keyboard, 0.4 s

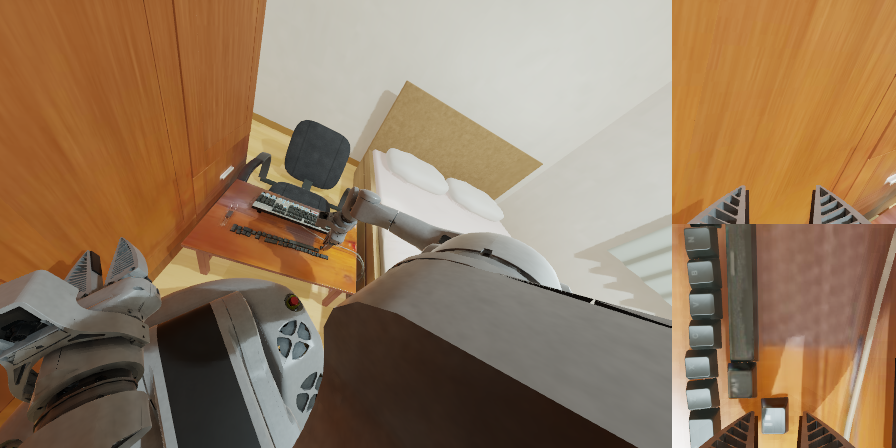R 228 659 510, 1 99 14, 9 -14 99, 23. L -251 402 184, -55 36 75, 70 -30 65, 35. Base. Head -43 54. Camera 687, 29 67 68, 92 -40 0

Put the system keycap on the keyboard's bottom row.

R> f4 s1 z2
